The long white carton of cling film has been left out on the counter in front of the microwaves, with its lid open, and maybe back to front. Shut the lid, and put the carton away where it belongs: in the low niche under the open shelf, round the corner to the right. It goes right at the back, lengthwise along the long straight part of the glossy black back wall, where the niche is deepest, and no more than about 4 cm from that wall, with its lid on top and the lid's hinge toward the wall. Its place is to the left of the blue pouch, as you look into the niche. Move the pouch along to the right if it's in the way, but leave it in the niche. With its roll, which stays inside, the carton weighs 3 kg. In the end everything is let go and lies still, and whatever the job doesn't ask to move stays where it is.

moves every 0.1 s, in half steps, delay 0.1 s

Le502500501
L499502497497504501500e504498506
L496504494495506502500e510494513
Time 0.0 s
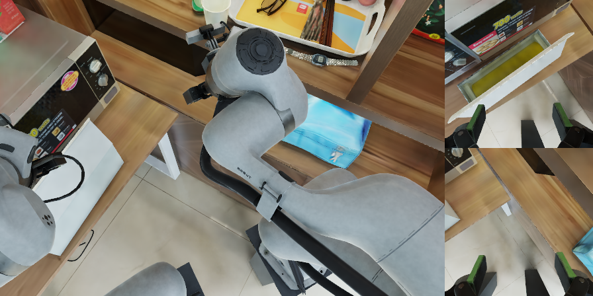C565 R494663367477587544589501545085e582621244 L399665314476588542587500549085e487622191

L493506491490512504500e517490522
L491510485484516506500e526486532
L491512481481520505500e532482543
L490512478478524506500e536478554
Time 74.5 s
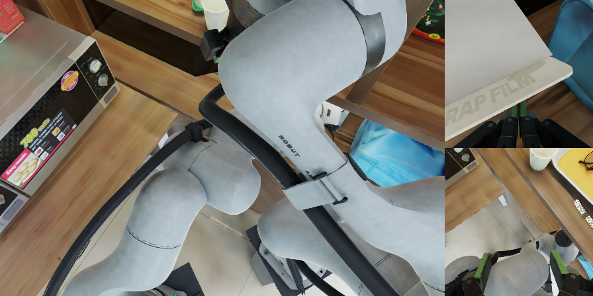C565 R507613354483590539590498543074e577617245 L601747397560573531547500412000e495648307

L531488535502484496500
L530488536502484496500
L530486536502484494500
L529486536502484494500
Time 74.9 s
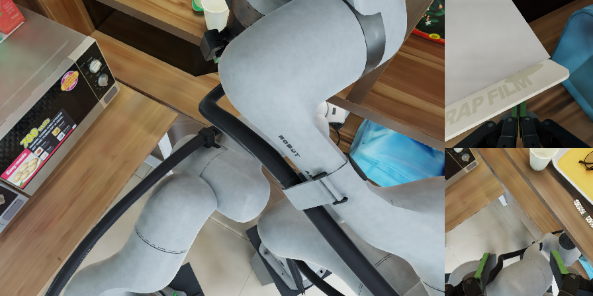C565 R507613354483590539590498543074e577617245 L604747399558574535552500414000e500650305

L513490516502488494500
L499492497502490496500
L484494482502492496500
L469494470502492496500
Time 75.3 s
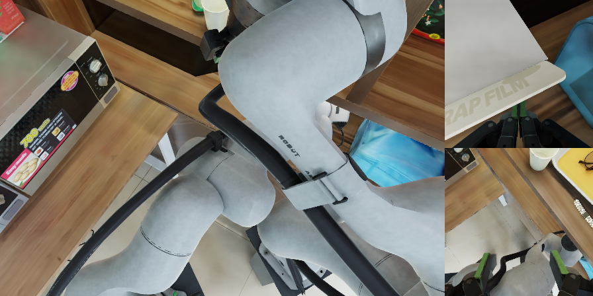C565 R507613354483590539590498543074e577617245 L606746400558573537554500416000e501651304

L451492462501494498516
L434488462500496500516
L418480462501498503530
L411474463501500503521
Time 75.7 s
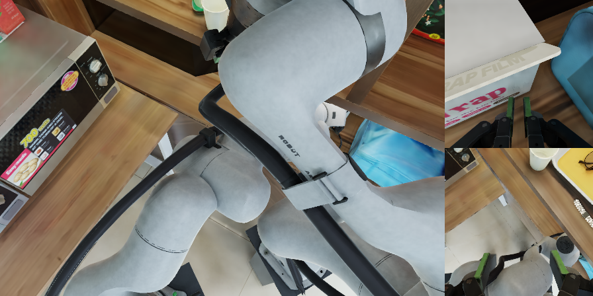C565 R507613354483590539590498543074e577617245 L602747397559571539556498417015e498649306

L408476462500504504528
L408480462500506504519
L402486464502512505537
L403490466502516505529
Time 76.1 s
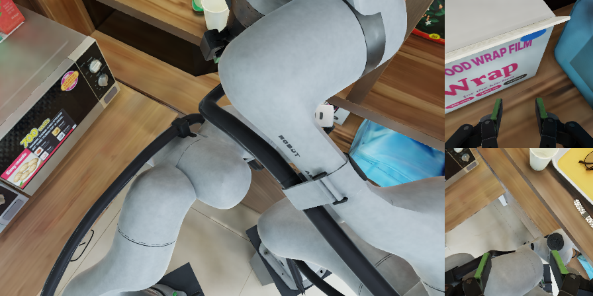C565 R507613354483590539590498543074e577617245 L593746395560571537555497417045e488644309

L409494469502518505526
L418496473502516505519
L434496471501514507511
L449496470501514507515
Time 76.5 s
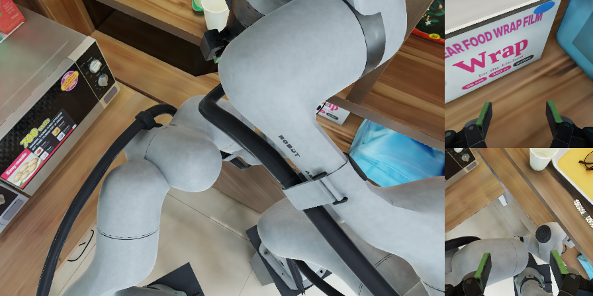C565 R507613354483590539590498543074e577617245 L581745395562571534550498413072e476641313

L461496469501512507513
L467496471500512504513
L466496473500510504506
L464496477500510504500
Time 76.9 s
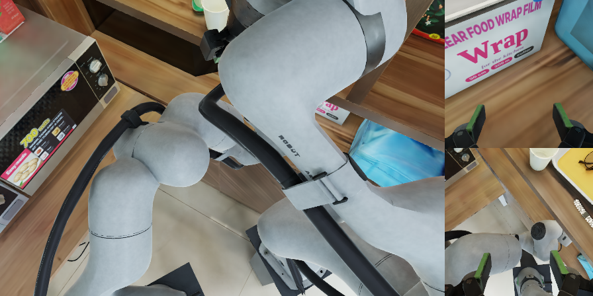C565 R507613354483590539590498543074e577617245 L577746393563571532546498411086e470641314

L464498478500510506500
L468498478500510506500
L474498478500508506500
L481496479500506504500
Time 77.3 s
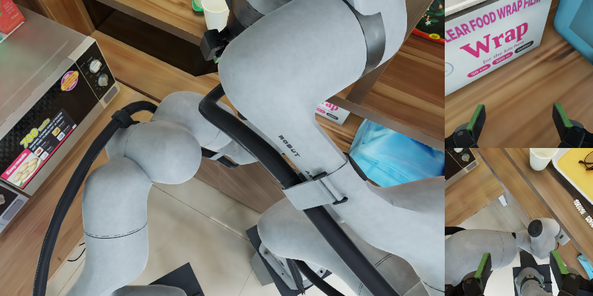C565 R507613354483590539590498543074e577617245 L574746393564571530544498410085e467640315

L482494480500506504500
L484494480500504504500
L484496482500504504500
L485496483
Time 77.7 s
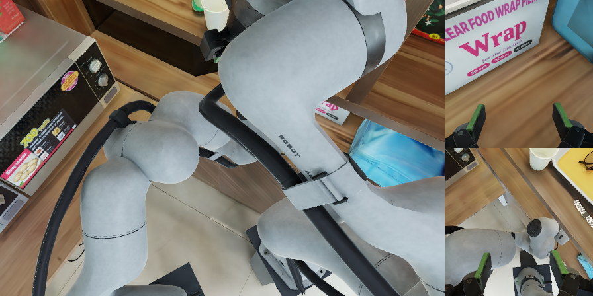C565 R507613354483590539590498543074e577617245 L574746392564571529543499410085e466640315

L488496488
L492496492
L497496497
hold
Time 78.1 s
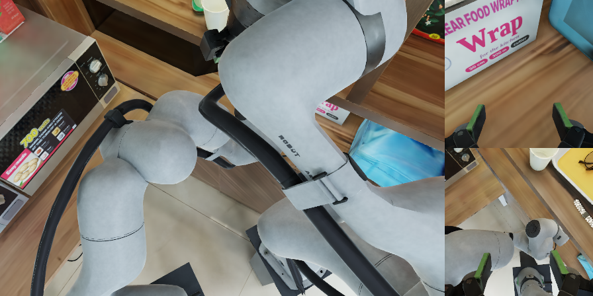C565 R507613354483590539590498543075e577617245 L572745390563572529542500409085e465638314

hold
L503502503
L503502503
L503502503
L503502503
L503502503
L503502503
L503502503
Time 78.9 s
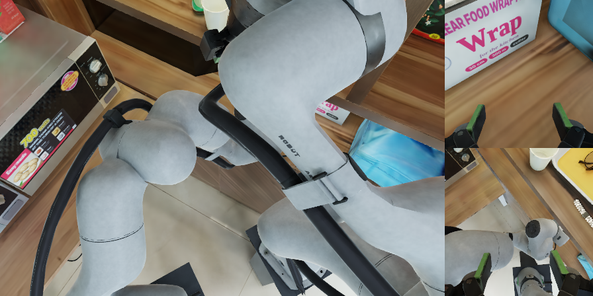C565 R507613354483590539590498543075e577617245 L572745390563572528541500409085e465637314

L503502503
L503502503
L503502503
L503502503
L503502503
L503502503
L503502503
L504502502
L504502502
hold
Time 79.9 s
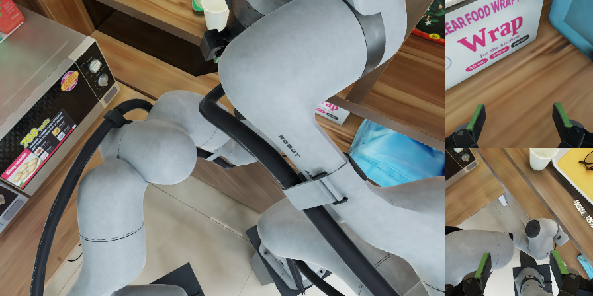C565 R507613354483590539590498543075e577617245 L572745391563572528542499409085e465638314

done
